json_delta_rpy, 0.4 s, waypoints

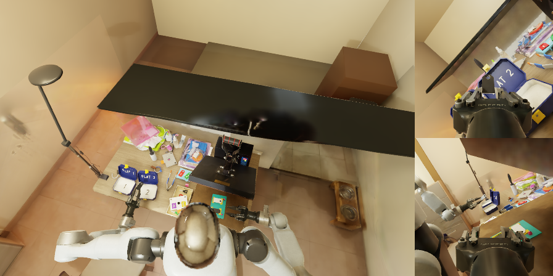R 223 -167 188, 29 93 -22, 82 -36 -45, 47. L 390 429 120, 99 -16 -5, -14 -67 -73, 29. Camera -101 -20 1455, 56 -2 -83, -2 -100 1

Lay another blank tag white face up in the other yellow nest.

{"right": {"position": {"x": -17.6, "y": 61.2, "z": 1.7}, "rotation": {"roll": 4.7, "pitch": 3.4, "yaw": 9.5}}, "left": {"position": {"x": -24.0, "y": -68.3, "z": 10.6}, "rotation": {"roll": 10.3, "pitch": -11.9, "yaw": -9.2}, "grip": 0.18}}
